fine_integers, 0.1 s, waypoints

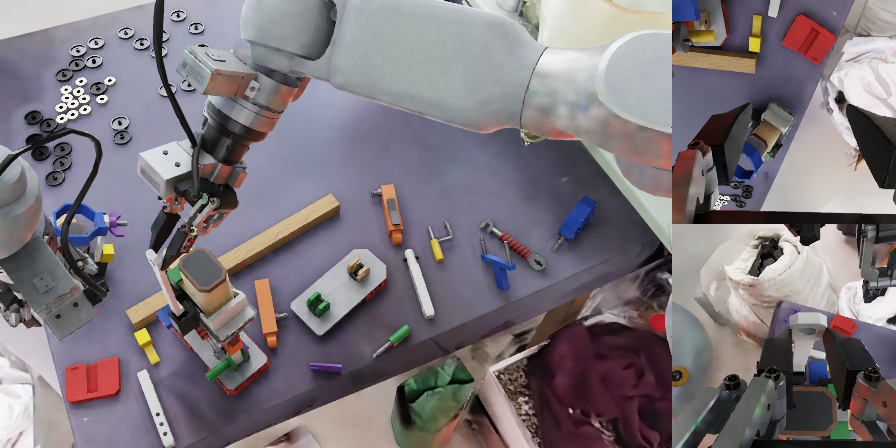R 546 65 362, -22 67 -71, 95 31 -1, 22. L 587 195 271, 18 5 -98, -29 96 0, 64. Camera 107 52 1030, 50 -23 -84, -42 -91 0
54586,6507,36167,-14425,-19737,-5818,2175,58744,19475,27149,-4318,29192,353,6428

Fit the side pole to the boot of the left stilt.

54479,6483,35786,-14384,-19777,-5644,884,58749,19460,27163,-4311,29173,350,6342
